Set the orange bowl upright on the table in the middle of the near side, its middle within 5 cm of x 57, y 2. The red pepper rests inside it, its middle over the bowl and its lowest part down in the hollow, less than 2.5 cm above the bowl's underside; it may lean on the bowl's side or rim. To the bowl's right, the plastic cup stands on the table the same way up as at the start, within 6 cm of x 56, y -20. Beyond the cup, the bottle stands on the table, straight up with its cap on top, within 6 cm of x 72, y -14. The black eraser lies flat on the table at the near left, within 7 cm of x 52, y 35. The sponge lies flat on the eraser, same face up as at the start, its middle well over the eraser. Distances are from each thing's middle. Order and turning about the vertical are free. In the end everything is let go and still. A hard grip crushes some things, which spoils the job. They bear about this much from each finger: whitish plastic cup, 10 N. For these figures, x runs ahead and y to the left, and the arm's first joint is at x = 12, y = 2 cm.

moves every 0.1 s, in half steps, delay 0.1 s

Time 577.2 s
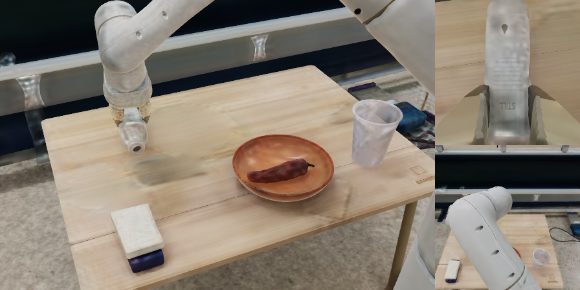C536 R453652477489591541597501525051e527526426

R559474512478520495490
R576470523472530498490
R586470524466534498490
R594472526464534500490
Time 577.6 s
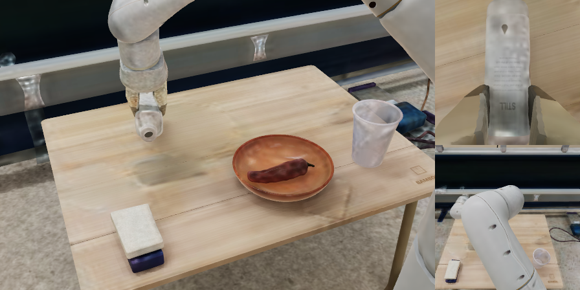C536 R465646478497597524600501509051e536524430

R596476528464534500490
R598480528464536502490
R596484526464536504490
R598486526464534506490
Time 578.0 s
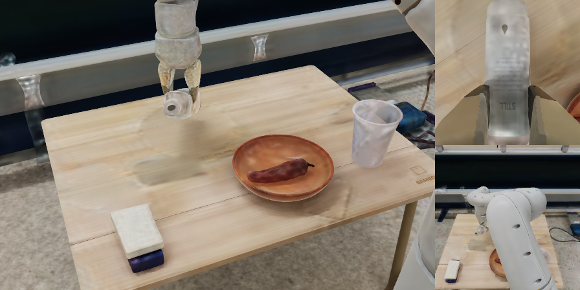C536 R483640481499600497599501484051e551526437

R598486526464536508490
R600488523467536512490
R600490525467534514490
R600490525467534514490
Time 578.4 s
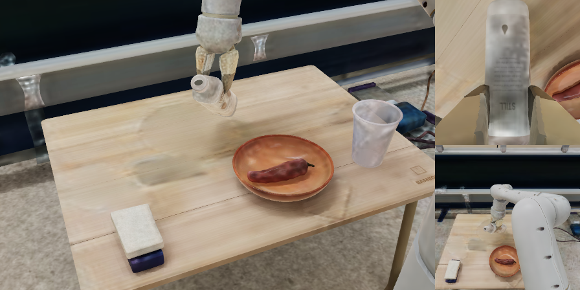C536 R501636484488596473592501461051e569530443

R598494526469536516490
R598494522469536518490
R600494523469534520490
R598496524471534522490
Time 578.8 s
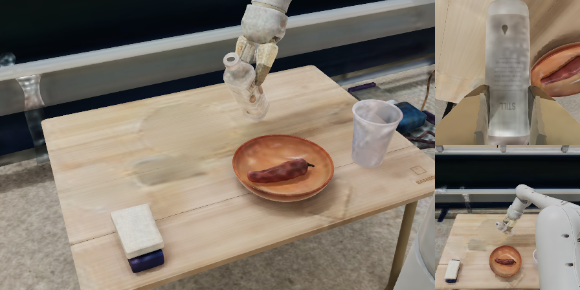C536 R516632487470586459581501442051e586535446

R598500522474534524490
R598500520476534526490
R598502522476534526490
R596506522478534528490
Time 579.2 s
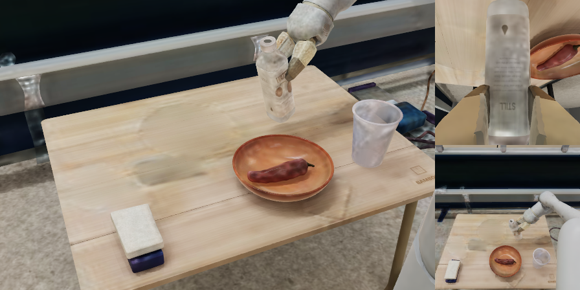C536 R535629491443567454564501423051e608544446

R594510520480534527490
R585520518482530525490
R575530517485526523490
R547540507491516515490
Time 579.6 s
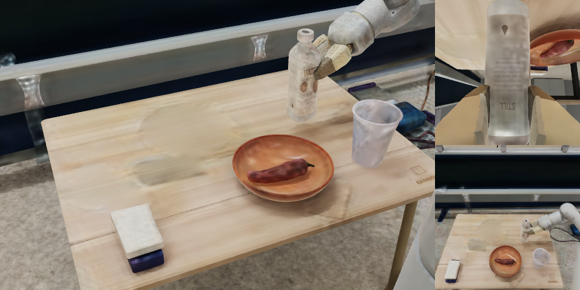C536 R551630496422548460546500411051e626554443

R522544501496508504490
R502532500
R500522500
R500514500
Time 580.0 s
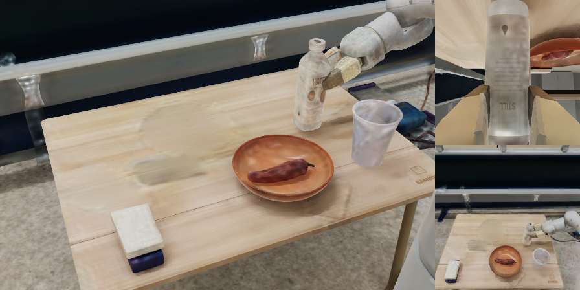C536 R556636496418544463541500409051e631560443

R498508500
R498506500
R498506500
R498506500
R500504500
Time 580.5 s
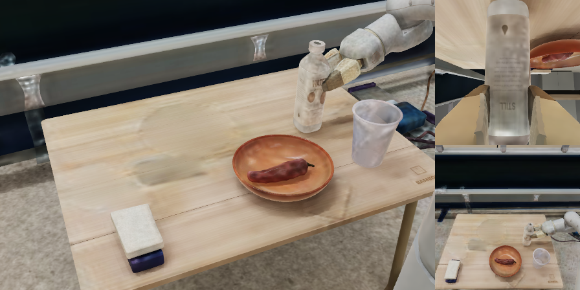C536 R556637496418544463541500409051e631561443

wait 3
R500504500
R500506500
R500504500500500500538
R502502500500500500538
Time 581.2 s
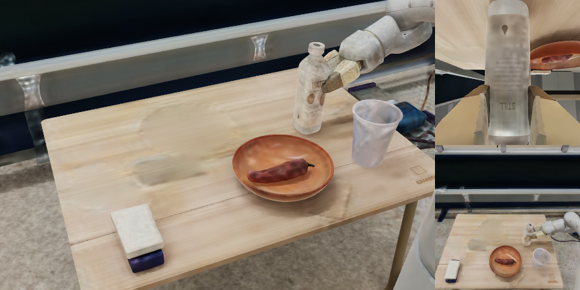C536 R556638496418544463541500409054e631562443

R502500500500500500531
R502500500500500500511
R510496505
R521490509
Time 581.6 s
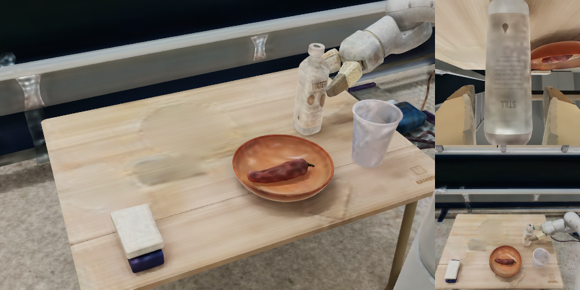C536 R556638496418544463541500409087e631562443

R545476519
R566466530
R574464535
R572466531
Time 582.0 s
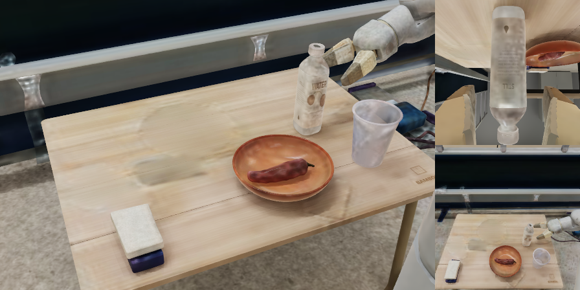C536 R566632501418544463541500409087e632563443

R552478523
R533488514
R514496505
R504498502e492498505
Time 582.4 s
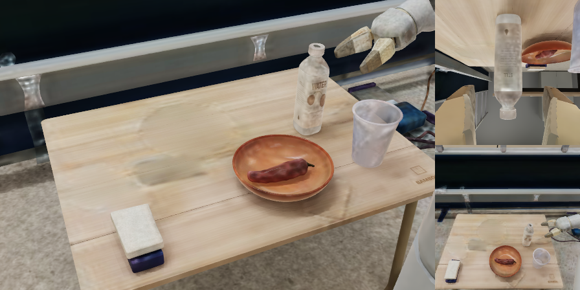C536 R575627505418544463541500409087e632567443

hold
hold
hold
hold
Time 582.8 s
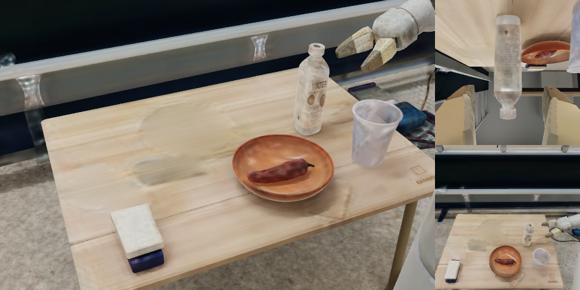C536 R576628505418544463541500409087e632566444

hold
hold
hold
hold
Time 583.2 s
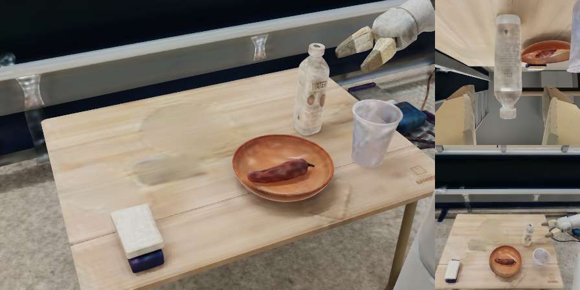C536 R575627505418544463541500409087e632566444

hold
hold
hold
hold
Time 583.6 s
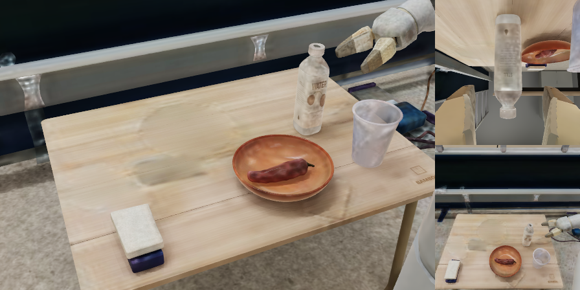C536 R575627505418544463541500409087e632566444

hold
hold
hold
hold
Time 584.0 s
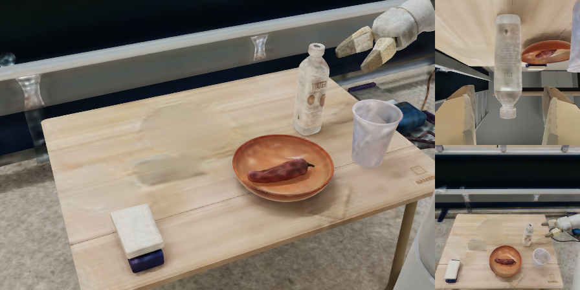C536 R575627505418544463541500409087e632566444

done
